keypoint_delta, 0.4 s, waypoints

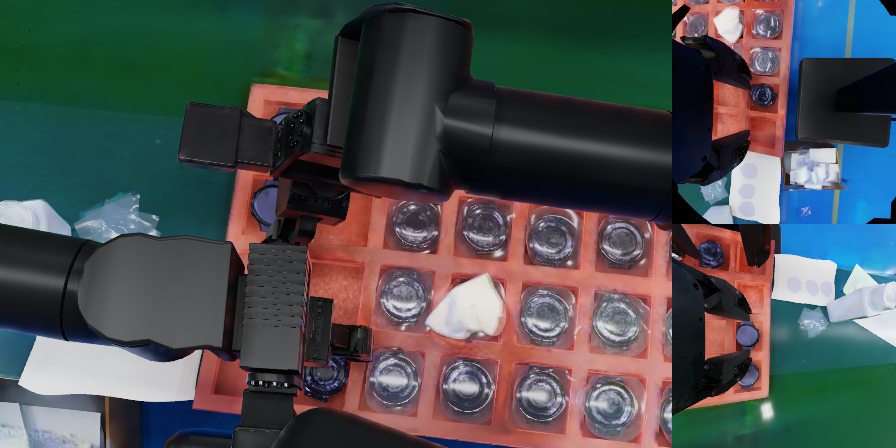R -62 897 221, -33 94 3, 10 1 99, 55. L -41 899 81, 1 100 -1, -100 1 8, 76. Camera 906, 0 98 22, 100 0 0

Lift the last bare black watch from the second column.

R504491500498500482502500517 L495507454497500510504500492
